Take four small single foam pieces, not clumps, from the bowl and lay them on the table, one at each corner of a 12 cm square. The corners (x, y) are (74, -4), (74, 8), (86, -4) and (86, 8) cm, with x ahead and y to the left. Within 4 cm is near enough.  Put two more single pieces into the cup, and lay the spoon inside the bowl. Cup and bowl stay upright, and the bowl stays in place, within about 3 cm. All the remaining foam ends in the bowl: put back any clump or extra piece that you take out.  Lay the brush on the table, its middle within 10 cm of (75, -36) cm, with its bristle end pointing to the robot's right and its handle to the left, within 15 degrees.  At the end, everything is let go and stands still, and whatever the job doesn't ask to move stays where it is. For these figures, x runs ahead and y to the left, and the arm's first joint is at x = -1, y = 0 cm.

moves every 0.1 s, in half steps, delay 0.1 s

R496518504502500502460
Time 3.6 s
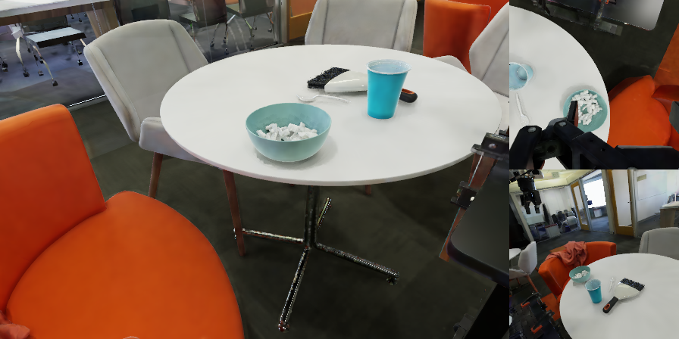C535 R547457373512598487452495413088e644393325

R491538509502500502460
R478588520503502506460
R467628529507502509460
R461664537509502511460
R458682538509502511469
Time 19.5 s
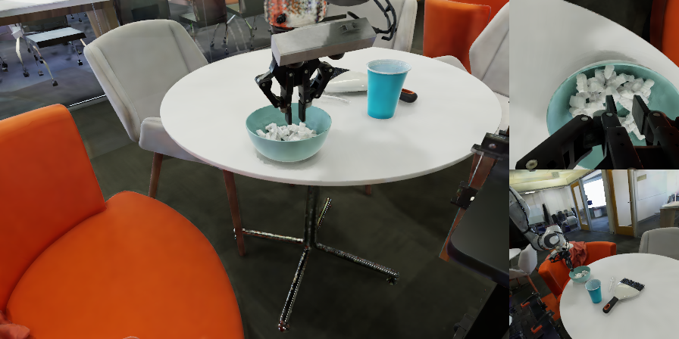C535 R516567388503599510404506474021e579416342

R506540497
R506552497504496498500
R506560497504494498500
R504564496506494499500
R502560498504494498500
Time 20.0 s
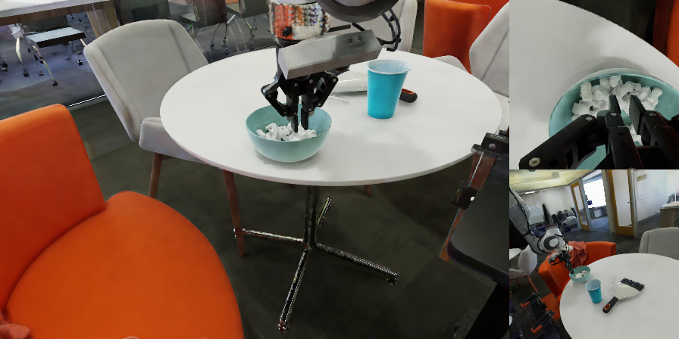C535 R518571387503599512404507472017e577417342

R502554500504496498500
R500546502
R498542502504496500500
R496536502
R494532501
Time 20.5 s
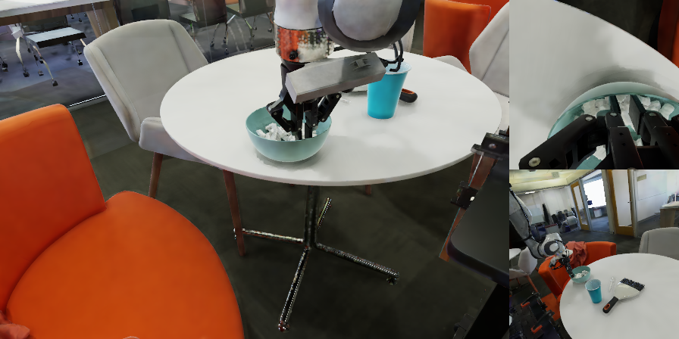C535 R520578386503599514405508470017e573422341

R496526502
R494522501
R494518503
R492516501
R492516501
R492516501
R494516503
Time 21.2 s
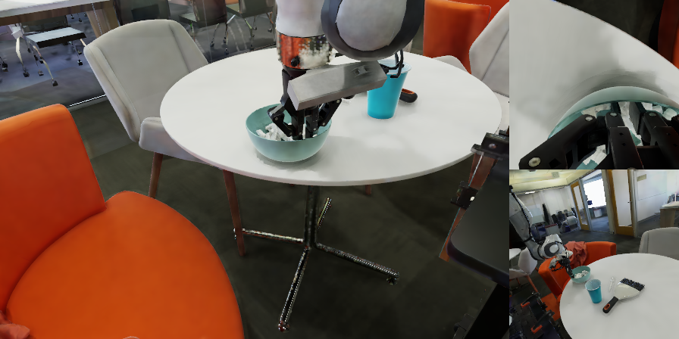C535 R520580386503599515405508469017e572423341

R494514503
R494510503
R494504503
R496500502
hold
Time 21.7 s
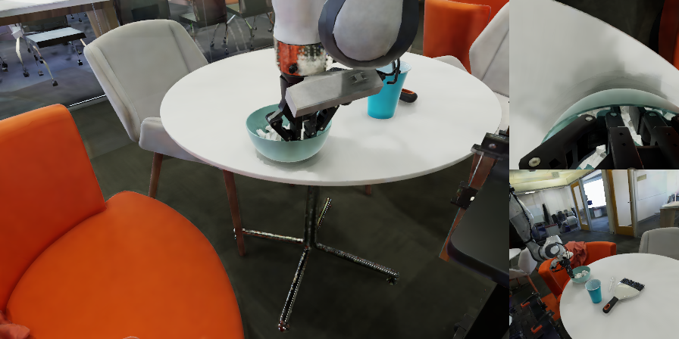C535 R519582387503599515405508469017e570425341

hold
R504498500
hold
hold
hold
R502498498
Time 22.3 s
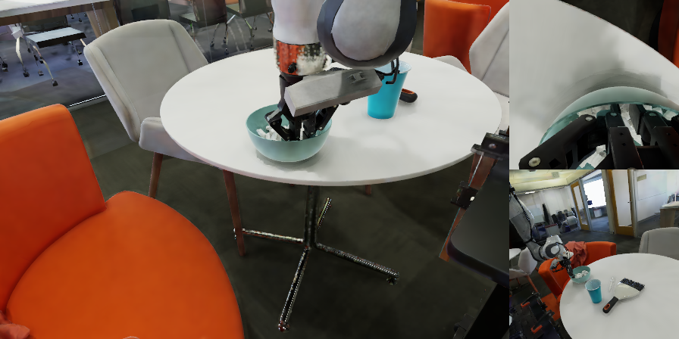C535 R519582387503599515405508469017e570425341

R502496498
R502496498
R502496498
R502496498
R502496498
R502496498
R502496498
R502496498500500500483
R502496498500500500483
R502498498500500500487
R502498498500500498494
R502500498500500498494
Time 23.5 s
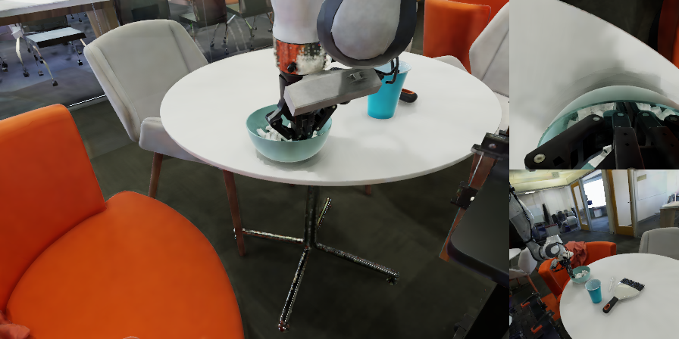C535 R519582387503599515405508469006e570425341

R502500498500500498494
hold
hold
hold
hold
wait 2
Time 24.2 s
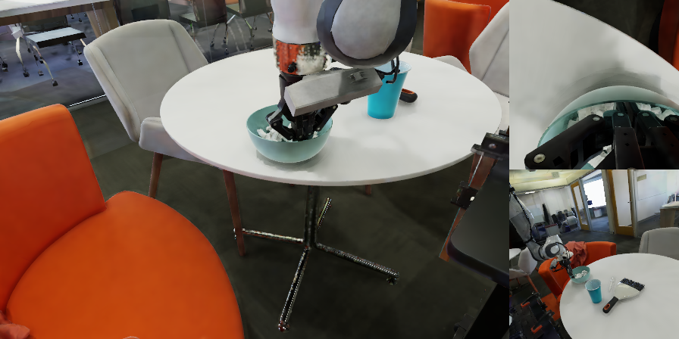C535 R519582386504599515405508469006e571424341

hold
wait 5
R496482502498502502494
R492462503496504502494
R481422506494508503494
R473386510489510505494
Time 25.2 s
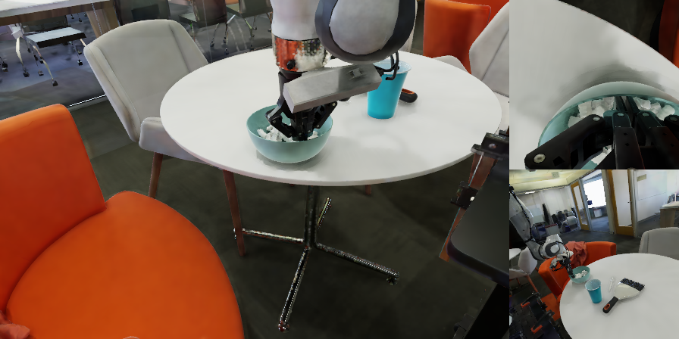C535 R518578387504599515405508471006e573422342

R467382535491510507494
R463388559493506509494
R460432609501498512494
R458474651507490515494
R455506681513486515494
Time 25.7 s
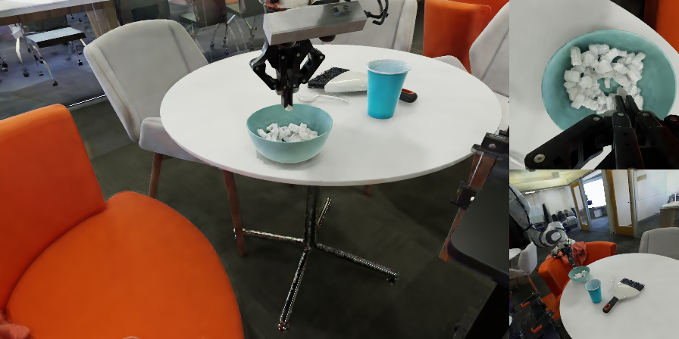C535 R512559399498599513403502474006e580415346

R446526694514484517494
R434538697516482518494
R426544696516482520494
R422544696518482520494
R420542698518482520494
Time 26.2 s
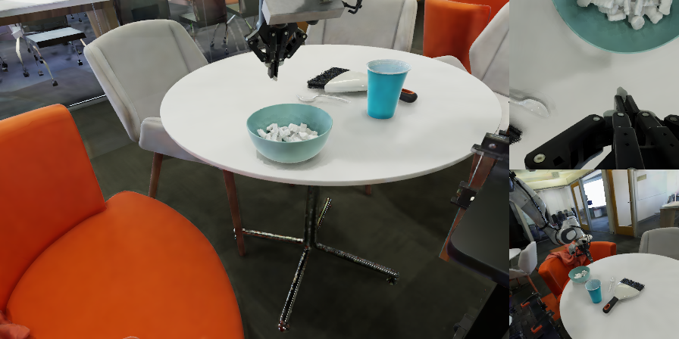C535 R507559431489597521406496467006e579422360

R420542700518482522494
R419540702518480522494
R420548698518480522494
R422556694518482522494
R425574664516486520494
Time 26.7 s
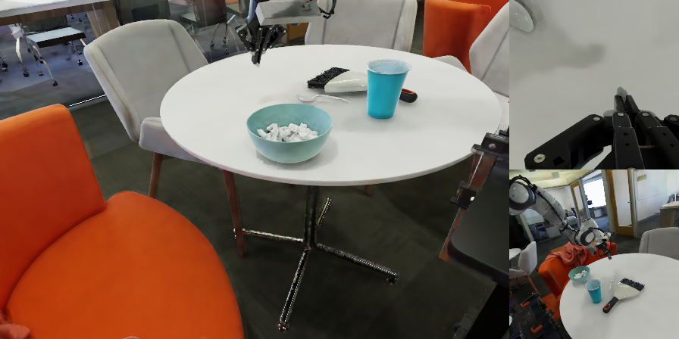C535 R497562465477593528410491457006e577439378

R432592634512488517494
R437608599509492511494
R443618575505494509494
R451604556503496506494
R460586545503496506494
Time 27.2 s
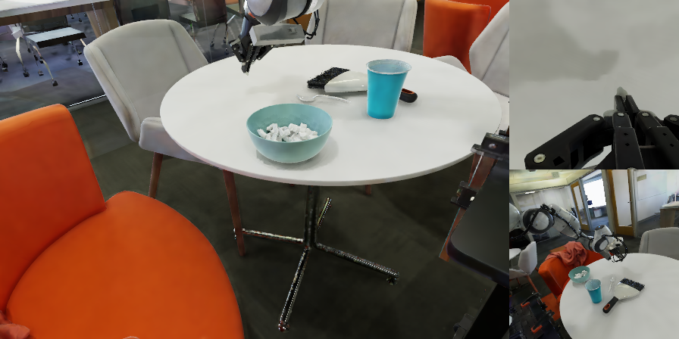C535 R488578484471590531413488453006e577466389

R473556536503496506494
R483534531503498506494
R492520525504498504514
R496514520502498504512
R501514516502498502511
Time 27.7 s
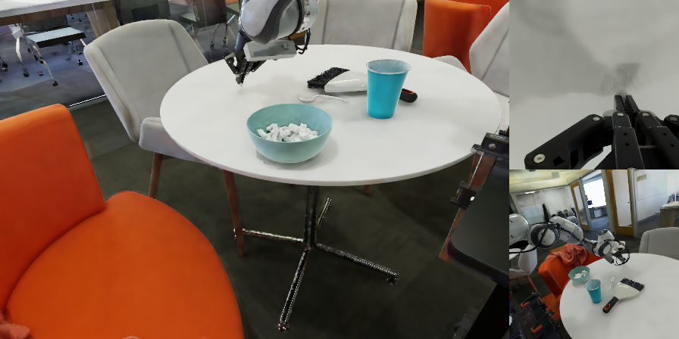C535 R484583487469590532413487452016e577480389

R503516514
R503514512
R501510508
R500504504
R498498502
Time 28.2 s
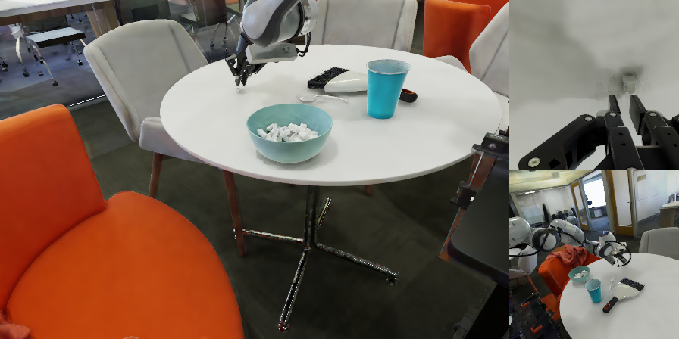C535 R485586489468589532413486452018e578483390

R496494500
R498494498
hold
R509482493
R513464487
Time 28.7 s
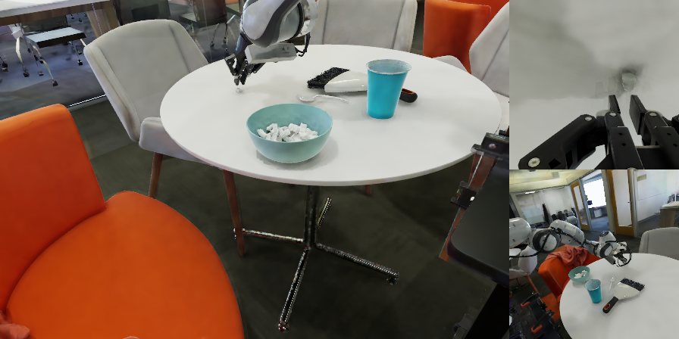C535 R484585489468589532414487451018e578481390

R529422465
R532424463
R548392436
R568394390485496491500
R587398343473492484500
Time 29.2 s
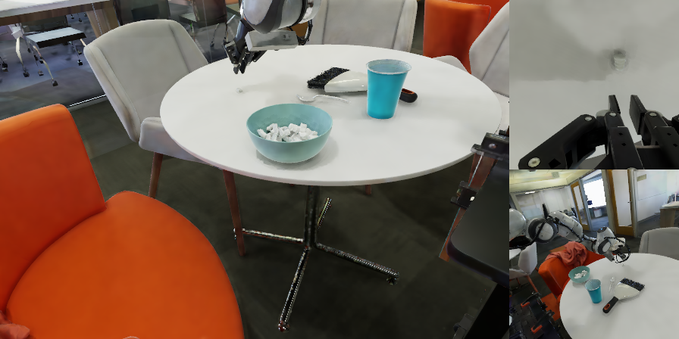C535 R485573487466588533414486451018e579466389

R602422302464490479500
R617450274458488474500
R626470264456486472500
R628474267456488474500
R625472274458488474500
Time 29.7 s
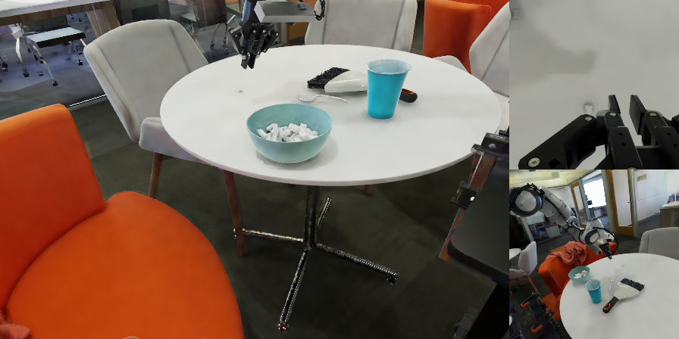C535 R495564453476597510417485446018e583438383

R622468282458490476500
R618466286458490478500
R614466289458490478500
R608468305462492480500
R601472320466494481500
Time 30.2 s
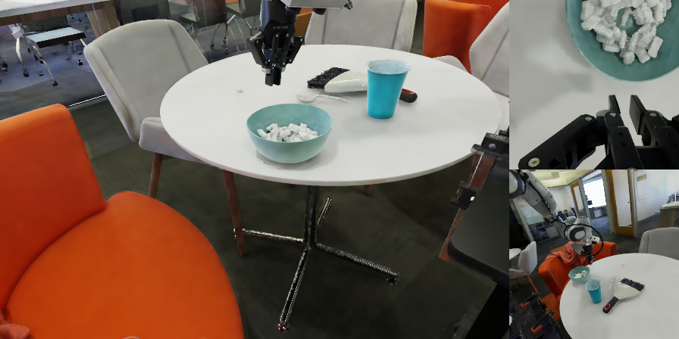C535 R510562416492598484420484442018e589422376

R587496363473500486500
R575520400479504490500
R562534439484508495500
R551540465488510497500
R536528483492510499500
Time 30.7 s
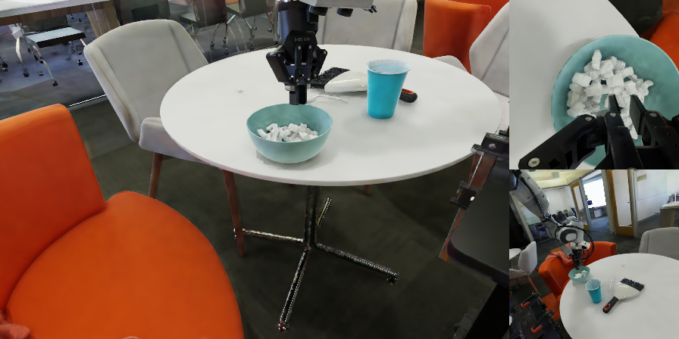C535 R520565398500596472420483442018e592418373

R521518492496508502500
R513508493498508504500
R511504495498508504500
R511502495498508504500
R511502495498508502500
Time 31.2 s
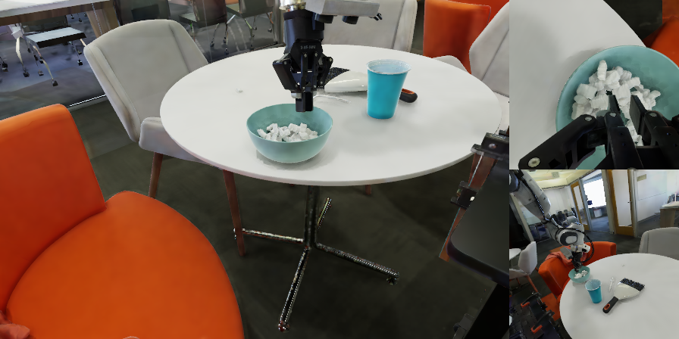C535 R521567397500595470420482443018e592419374

R512502495500506502500
R510500497
R506498497
R504494498
R502492500
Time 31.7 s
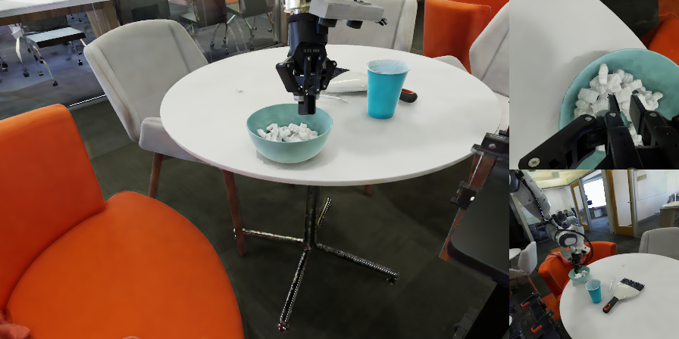C535 R522568397498595470419481445018e592418374

R502492500
R502492500
R502496500
hold
hold
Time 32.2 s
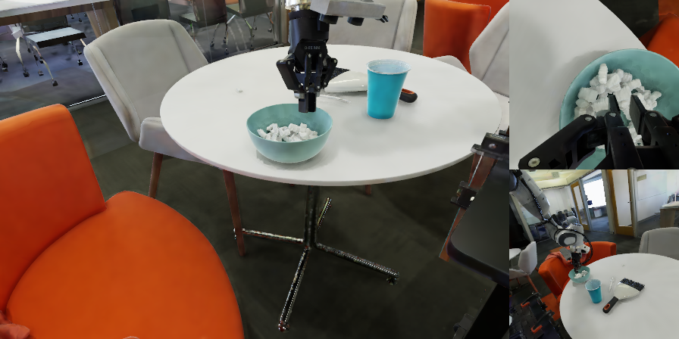C535 R523567397498595470419481445018e592418374

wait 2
R504512498498502498500
R507524495
R511538493496504498500
R511550493496506498500
R509558495498506498500
R506560497
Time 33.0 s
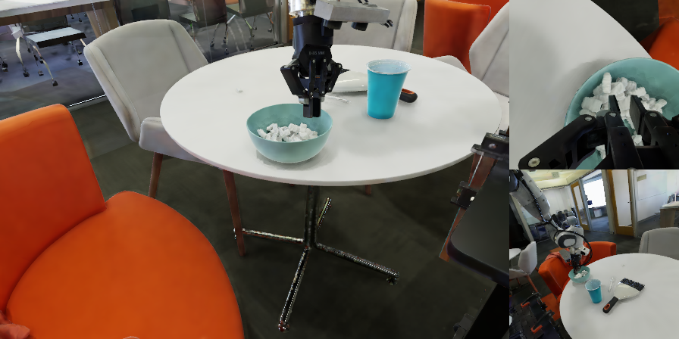C535 R525570395499595468417481447018e592419374

R504556498
R502552500500504500500
R500544500
R498540502
R496534504
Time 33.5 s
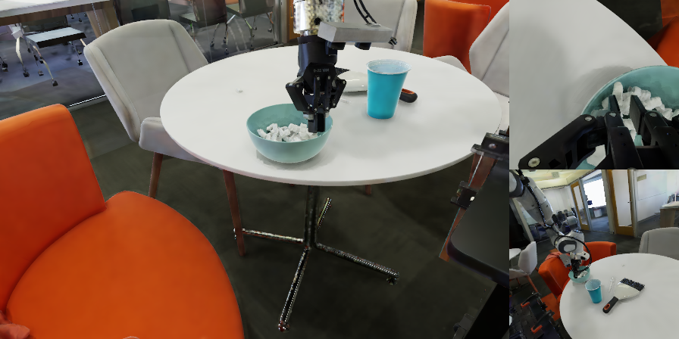C535 R527577394499595468416482449018e590422376

R496530504
R493524505
R493520505
R491518505
R491516505
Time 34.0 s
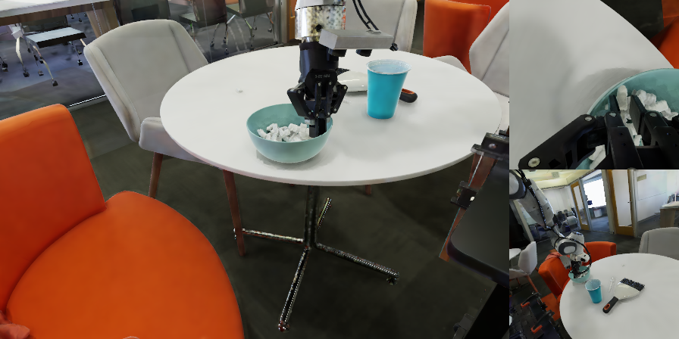C535 R528579393499595468416482449018e589424377

R491516505
R491516505
R491516505
R491512505
R493508505
R496502504
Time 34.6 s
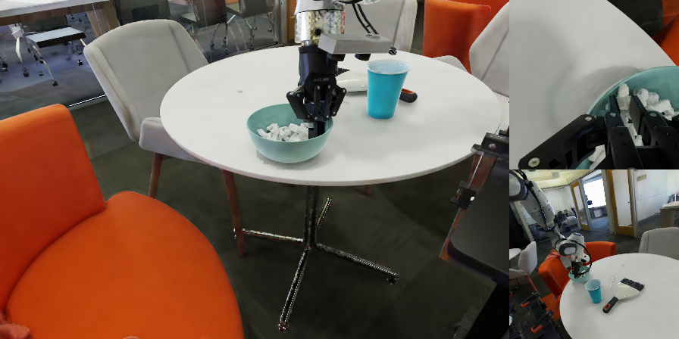C535 R527581394498595468416481449018e588425378

hold
hold
hold
hold
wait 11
R502498498500502498482
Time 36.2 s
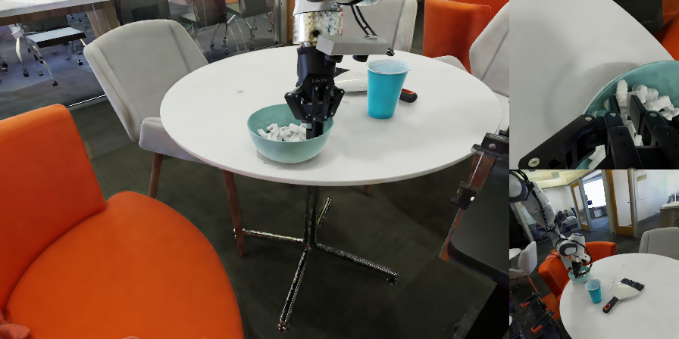C535 R526581394498595468416481449018e588426378

R502498498500502498482
R502498498500502500486
R500498498500500500492
R502498498500500500492
R502498498500500500492
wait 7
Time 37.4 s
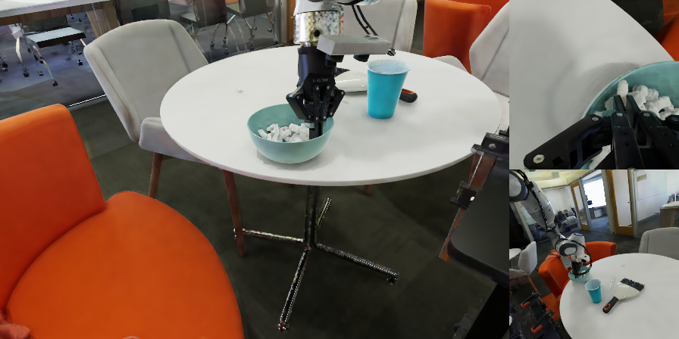C535 R527581394498595468416482449008e588425377

hold
R494480503
R489462505
R481422510500496502492
R475388512500494502492
R457386534505496507492
R443398555511500509492
R419442593521508514492
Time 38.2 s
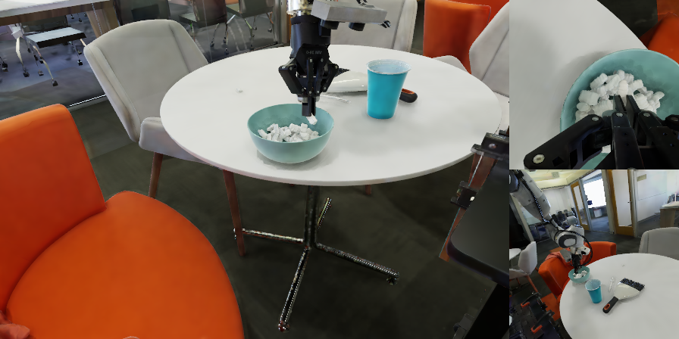C535 R521564398495596471418480447008e592419374

R398482623527514516492
R384514650534518519492
R373536663538518520492
R364548668538518520492
R358554670538518520492
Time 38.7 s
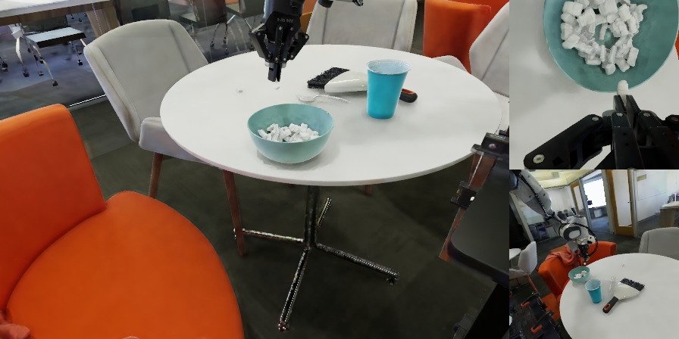C535 R503558422481598491415478451008e589422374

R354552673540520522492
R354552675542520522492
R356558670542518522492
R359564664542518522492
R377582637534514519492
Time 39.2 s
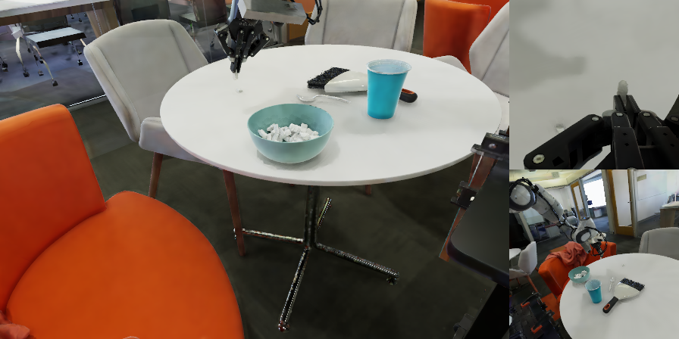C535 R481562451468593516412477458008e577441378

R391596613527508514492
R412612586517504508492
R425618572514502505492
R441606551510500503492
R452590538508498503492
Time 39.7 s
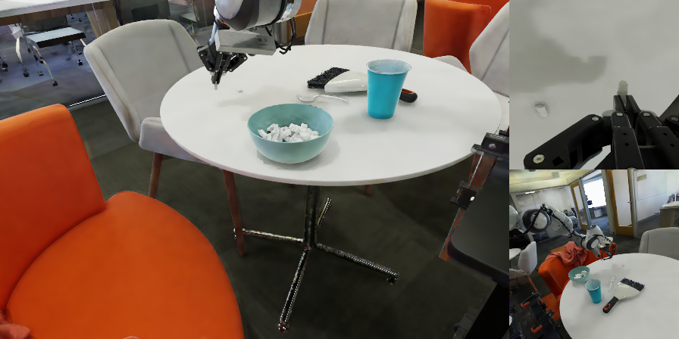C535 R469577465464590525412476460008e570466380

R466562525508498501492
R476540520506498501492
R485526515506500501514
R491520511504500498511
R495520508504500498511
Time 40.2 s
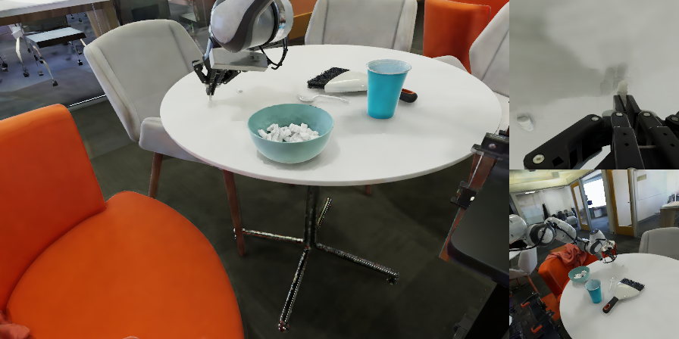C535 R465582467462589527412475459013e570479381

R497522506
R497518506
R495510506
R493498505
R493492505
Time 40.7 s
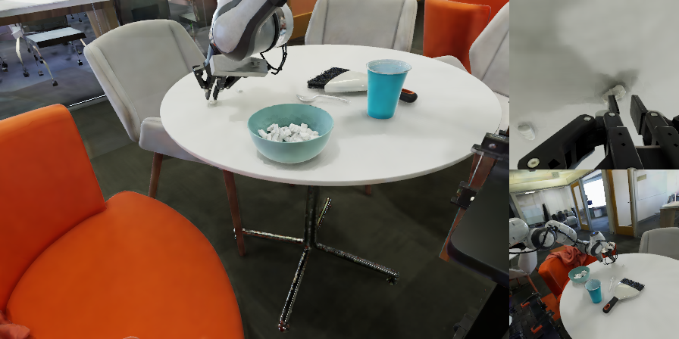C535 R465586467463589528412477459019e570484381

R496490504
R498494502
hold
R509484495
R515468489
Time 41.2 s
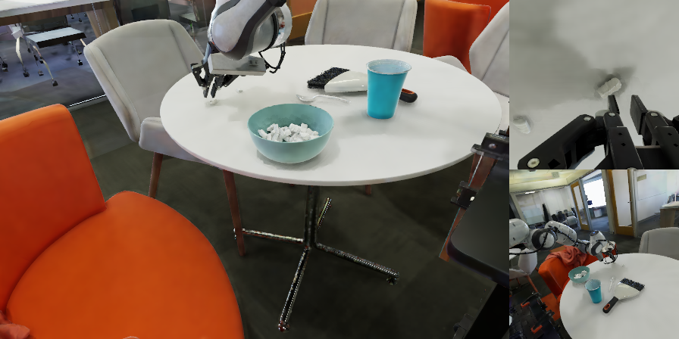C535 R464585468463588528412476459019e570483381

R535426471
R553386453
R583374409487514493500
R609378365475530490500
R645426318459548482500
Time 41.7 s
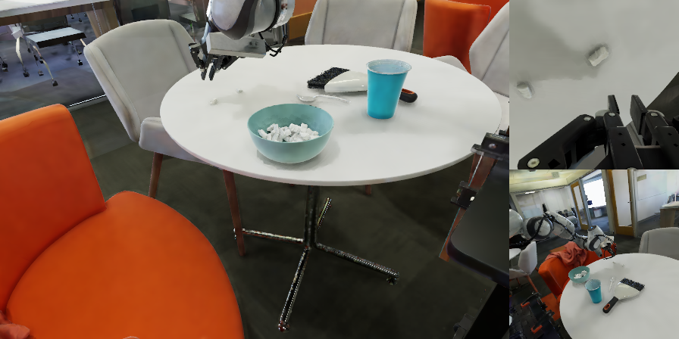C535 R463564467460586532411473463019e570464378

R686488284450560475500
R718534267442566471500
R728546268442568473500
R715524283448570477500
R687488298451570484500
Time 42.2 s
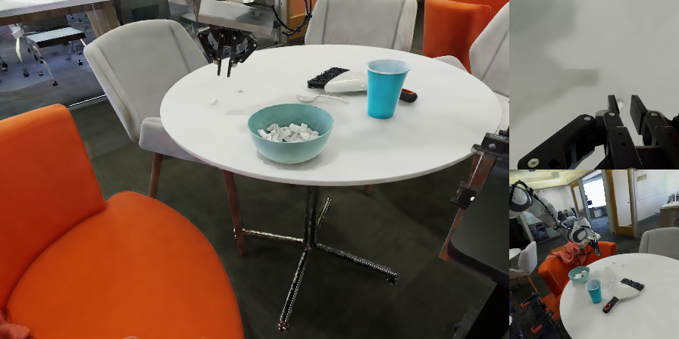C535 R486564435480597517402479506019e571435363

R667466302453568486500
R654456303455568490500
R641462318459564490500
R630470333461558492500
R608496371472540493500
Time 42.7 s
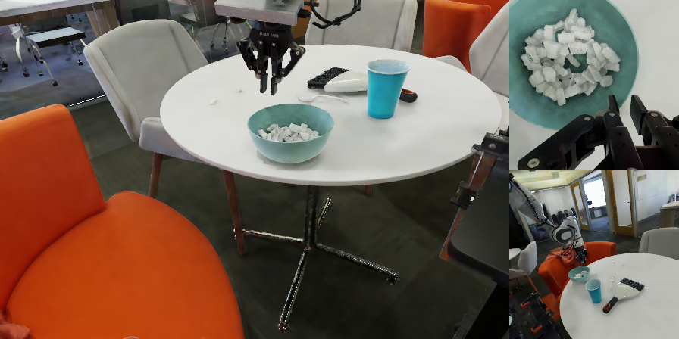C535 R508561405492600498413494548019e577419352

R587518403487524493500
R564530434495512493500
R545536452498506496500
R529524470
R520514482
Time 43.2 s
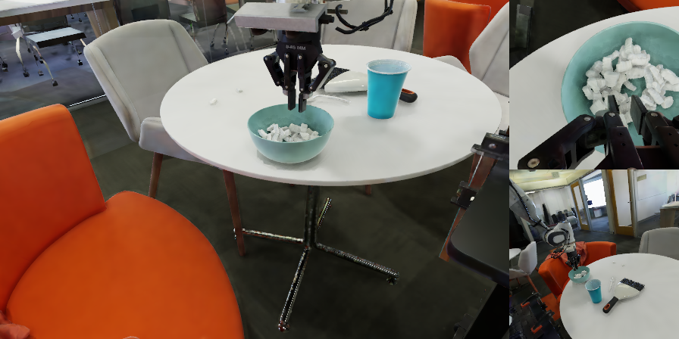C535 R518566394498600493417502556019e580415348

R515506485
R511502485502504504500
R511500485502504504500
R511500485
R511500485
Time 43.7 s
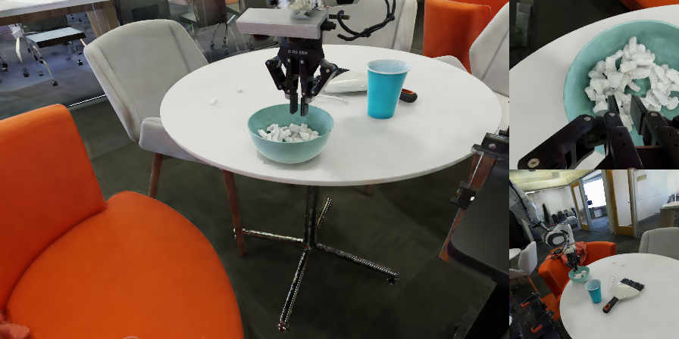C535 R519567394498600494417501556019e580416348

R509496489
R507494493
R502490496
R500490498
R500492500
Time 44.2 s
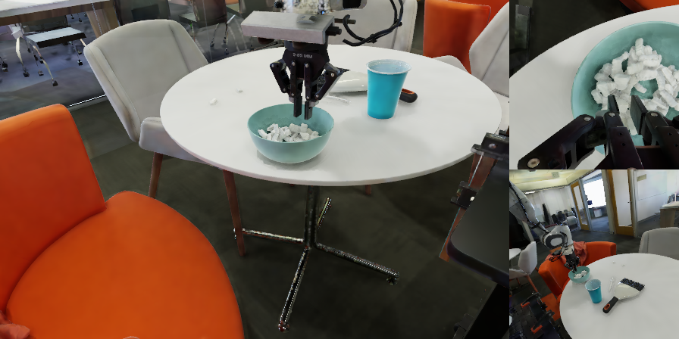C535 R520567393497600495418500558019e580415347

hold
hold
hold
hold
hold
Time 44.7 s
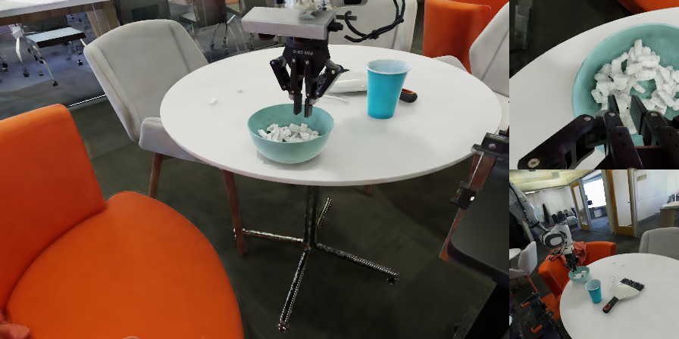C535 R520566392496600494418500557019e581415347

hold
hold
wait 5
R502514498500488498500
R504526496502478498500
R509540495504466496500
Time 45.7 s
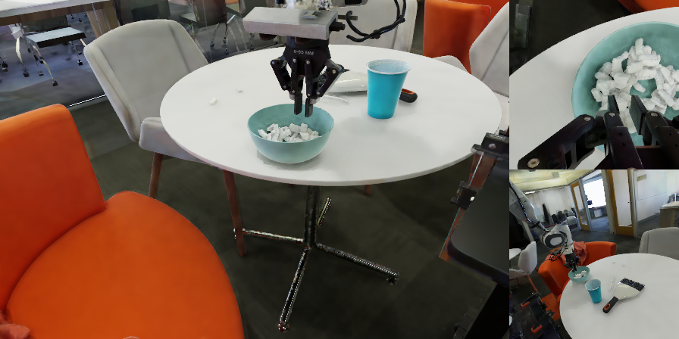C535 R520567393497600494416500553019e580415347

R511550495507460495500
R510554499510458497500
R510554501512458497500
R508548503512468497500
R508544505512478499500
